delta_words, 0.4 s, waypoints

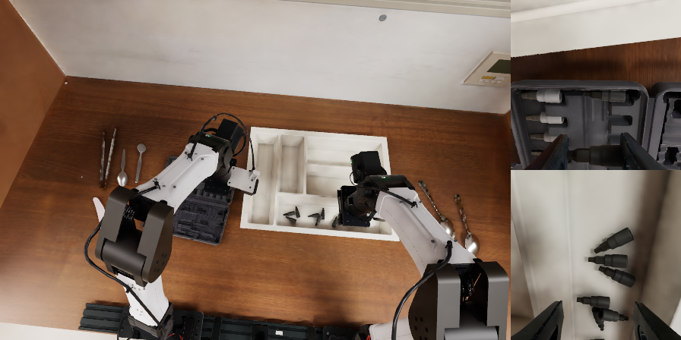R 255 775 238, -5 99 11, -4 11 -99, 46. L -75 779 317, 3 100 7, -20 7 -98, 33. Camera 845, 2 90 43, 100 -2 0

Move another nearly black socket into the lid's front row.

R right 6 down 2 near 2 tipright 2 close 1 L left 5 down 11 near 5 tipnear 2 tipleft 1 close 6
